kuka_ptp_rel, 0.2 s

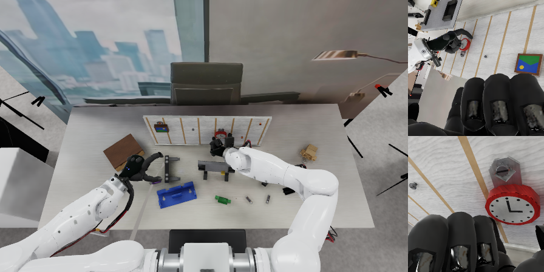R joints -22 -53 -14 -88 -159 -19 -8, 572 -74 151, 98 -14 -15, -3 -83 56, 67, tips -44 -105 199, -31 -192 203, -19 -118 105, -9 -115 98, 5 -116 88. L joints 57 6 -15 -123 9 -12 33, 368 193 279, 3 -86 -52, 99 -5 15, 71, tips -51 106 205, -36 193 200, -13 122 113, 1 121 103, 13 122 90. Camera 22 -5 1233, 45 1 -89, -2 -100 -2

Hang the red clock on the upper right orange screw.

R: PTP_REL {A1 0.04, A2 -0.05, A3 -0.10, A4 0.04, A5 0.07, A6 0.02, A7 0.03}
R: GRIP(27.8)
R: SET_thumb({thumb_x 10.0, thumb_y -7.2, thumb_z -0.5})
R: SET_index({index_x 8.7, index_y 10.2, index_z -1.9})
L: GRIP(72.6)
